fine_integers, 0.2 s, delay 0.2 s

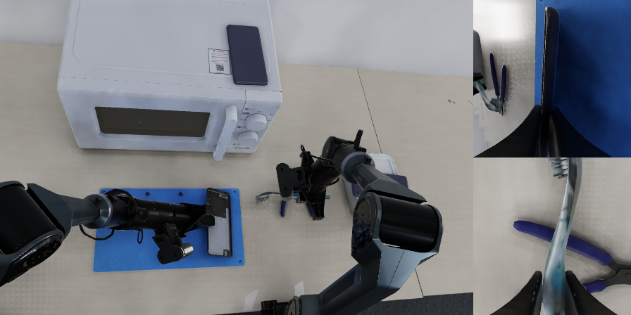R 276 -366 50, -4 1 -100, 100 1 -4, 16. L 220 -137 41, 4 -84 -55, 2 55 -84, 6. Camera -5 -10 867, 41 -22 -88, -8 -98 21
27637,-36572,4956,-21859,-22036,377,1593,22008,-13748,4105,45,27225,-14736,574

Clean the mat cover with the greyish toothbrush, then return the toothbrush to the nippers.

27740,-37302,2739,-21633,-22184,678,0,22008,-13748,4104,44,27226,-14736,0
